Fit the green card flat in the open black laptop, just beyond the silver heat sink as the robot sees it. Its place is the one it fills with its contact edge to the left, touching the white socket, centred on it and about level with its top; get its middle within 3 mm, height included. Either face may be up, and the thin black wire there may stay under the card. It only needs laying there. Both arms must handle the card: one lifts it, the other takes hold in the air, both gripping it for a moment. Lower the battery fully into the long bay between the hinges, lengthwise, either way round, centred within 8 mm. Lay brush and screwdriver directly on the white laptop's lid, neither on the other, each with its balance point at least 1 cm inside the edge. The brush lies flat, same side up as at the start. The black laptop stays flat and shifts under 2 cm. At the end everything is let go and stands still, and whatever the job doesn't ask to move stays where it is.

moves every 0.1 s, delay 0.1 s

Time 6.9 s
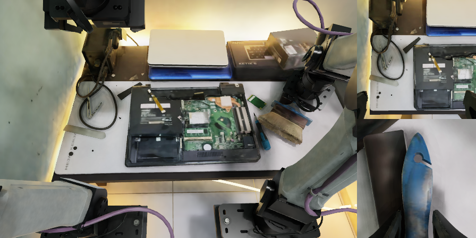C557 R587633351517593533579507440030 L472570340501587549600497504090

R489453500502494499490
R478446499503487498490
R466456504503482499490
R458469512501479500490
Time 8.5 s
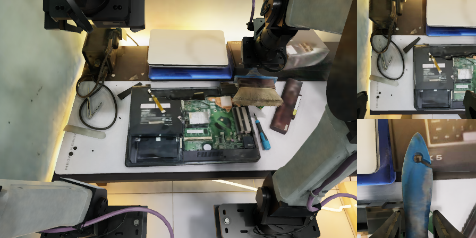C557 R551617368495593536600506498030 L472570340501587549600497504090

R468490525502481501490
R466491525502480501490
R464491525502479501490
R468491523502481501490
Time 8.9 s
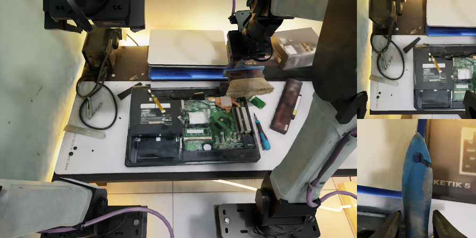C557 R542617376488593535599507516030 L472570340501587549600497504090

R465492524502480501490
R464493525501478501490
R467493523501480501490
R464494524501479501490
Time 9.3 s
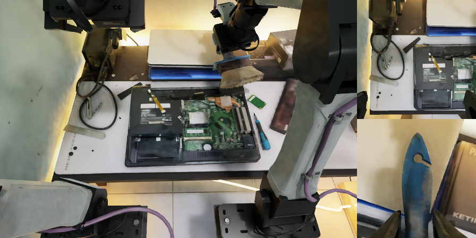C557 R533617384482593532594507534030 L472570340501587549600497504090

R463496522500479501490
R465495522500480501490
R463497521500479501490
R463498520500479501490
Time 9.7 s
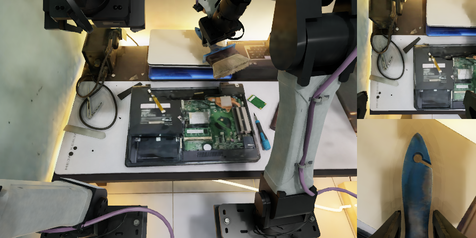C557 R523618392476593529586507551030 L472570340501587549600497504090

R464499520500480501490
R467502516499482501490
R472503510499484501490
R477503507499486502490
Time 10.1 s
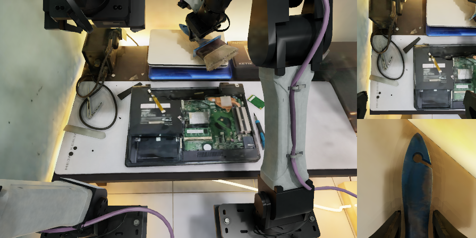C557 R514620400472593525576506565030 L472570340501587549600497504090

R481501505499488502490
R483499505499490502490
R484498503499491502490
R486496500499493502490
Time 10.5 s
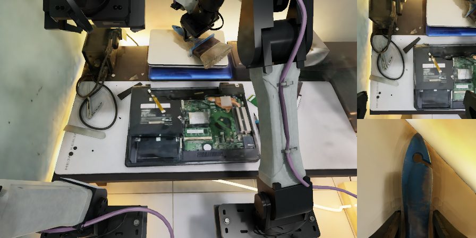C557 R510623403469593521570507571030 L472570340501587549600497504090

R488499498499494501490
R490501497500495501490
R491503498500496502490
R492504499500496502490
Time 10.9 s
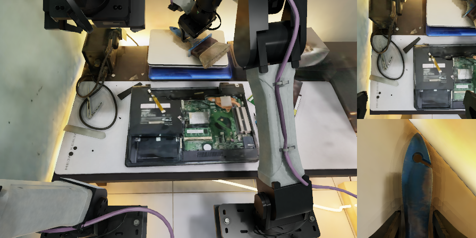C557 R509624404469593520567507574030 L472570340501587549600497504090

R492504499500497502490
R493504498499497502490
R493504497499497502490
R493503497499497502490
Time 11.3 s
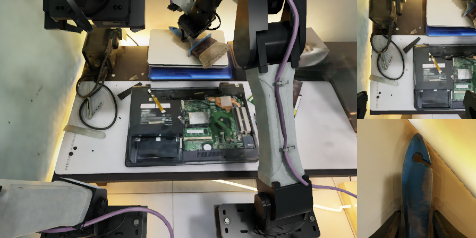C557 R508624404468593520567507574030 L472570340501587549600497504090

R493502497499497502490
R493502497499497502490
R494502498
R494502498
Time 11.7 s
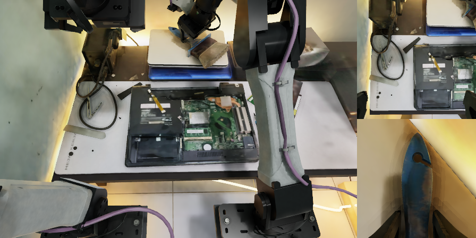C557 R508624404468593520566507575030 L472570340501587549600497504090

R494502498
R495502498
R495502498
R495502499
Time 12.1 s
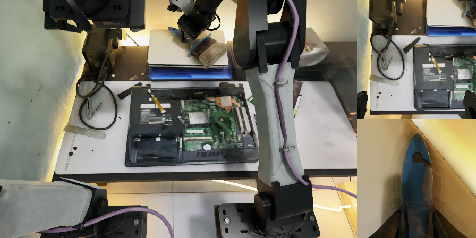C557 R508624404468593519566507575030 L472570340501587549600497504090

R495502499
R495502499
R496501499500500501528
R495500499500500501528
R496500499500500501525
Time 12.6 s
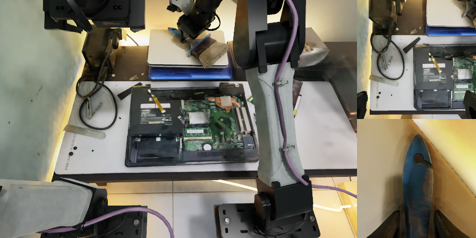C557 R507625403466592518564509576044 L472570340501587549600497504090

R505497502
R511473503501503497500
R512448504501503496500
R521440490501507496500
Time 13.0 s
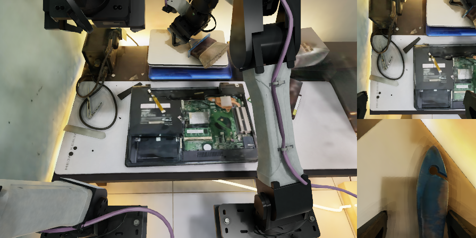C557 R503623403463591517562511577057 L472570340501587549600497504090

R532443471501510495500
R541466453497513494495
R543470457501515495495
R543471469506516495500
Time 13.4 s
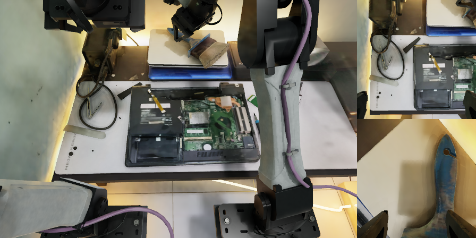C557 R506614393463592512564516575054 L472570340501587549600497504090

R545475476509517495500
R546479479510517494500
R546481478509517494500
R545482478509518494493
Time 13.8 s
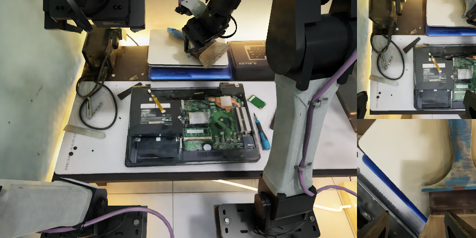C557 R513613379464592514571517569053 L472570340501587549600497504090

R545484477509518494493
R545486476509518494500
R545488475509518493500
R545489475508518493500
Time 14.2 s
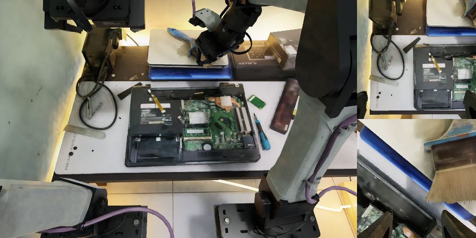C557 R521613368466592518578517561047 L472570340501587549600497504090

R545490474508518493500
R545491473507518493494
R545494472507518493494
R544495472506518493500
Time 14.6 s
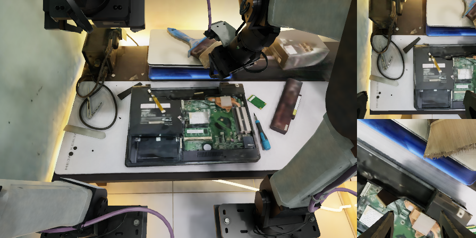C557 R529614357469592523584516552043 L472570340501587549600497504090

R544497470506518493500
R543498470506518493500
R543499469505517492500
R543501469505517492500
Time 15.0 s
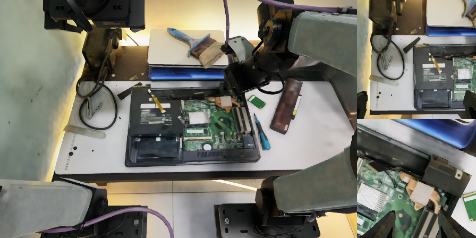C557 R536616345472592527589515542041 L472570340501587549600497504090

R543502468504517492500
R542504466503517492500
R541505465503516492500
R540508462502515492500
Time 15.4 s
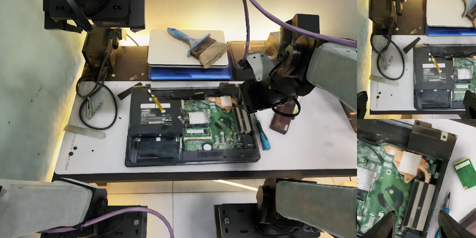C557 R545618336476591532594514531041 L472570340501587549600497504090

R537509462501513493500
R529507471500510493500
R524507476500507494500
R521508479499506494500
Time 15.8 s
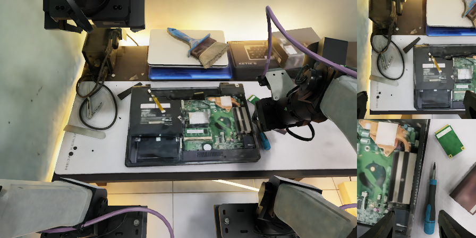C557 R552621327481591536597513521041 L472570340501587549600497504090

R521509478499507494500
R519507480500506494500
R518506483500506494500
R517505485500506494500
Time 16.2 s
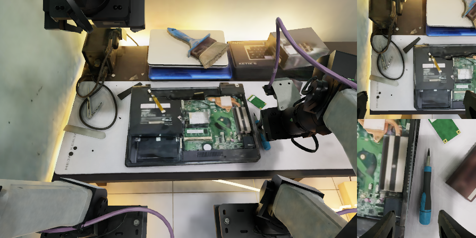C557 R556623322482591537598513517041 L472570340501587549600497504090

R515505486499505494500
R515505485499505494500
R515505485499506494500
R515505485499506494500
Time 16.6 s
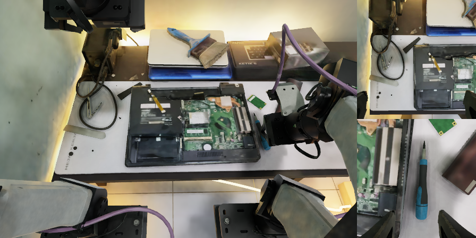C557 R557624320482591537598513516041 L472570340501587549600497504090

R513503488499505494500
R511502490499504494500
R510501491499504494500
R510502491499504494500
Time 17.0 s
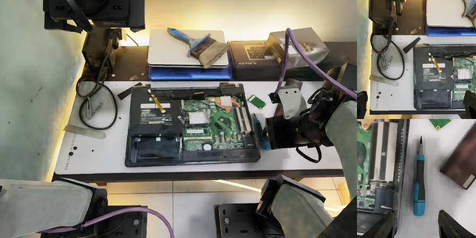C557 R558625319483591538598512515041 L472570340501587549600497504090

R510502491498505494500
R510502491498505495500
R511501493498505495500
R509502494498504496500
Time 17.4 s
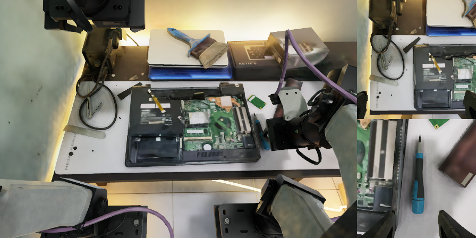C557 R559625318485591538599510514041 L472570340501587549600497504090

R505502496498502497500
R503501498
hold
hold
